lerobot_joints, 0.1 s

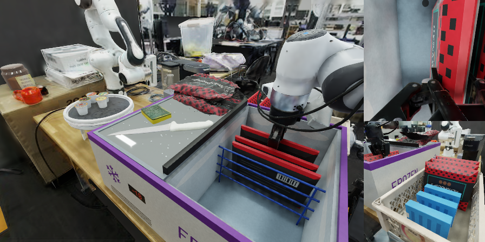R joints 31 -1 -15 -147 -18 144 17, 432 99 184, 3 -17 -98, -21 96 -17, 37. Camera 258 629 553, 68 -53 -50, -62 -78 -1
{"j1.pos": 31.2, "j2.pos": -1.2, "j3.pos": -15.0, "j4.pos": -146.9, "j5.pos": -18.0, "j6.pos": 144.2, "j7.pos": 17.1, "grip.pos": 42}

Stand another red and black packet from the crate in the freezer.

{"j1.pos": 31.2, "j2.pos": -1.8, "j3.pos": -15.0, "j4.pos": -147.1, "j5.pos": -18.0, "j6.pos": 143.7, "j7.pos": 16.9, "grip.pos": 1}
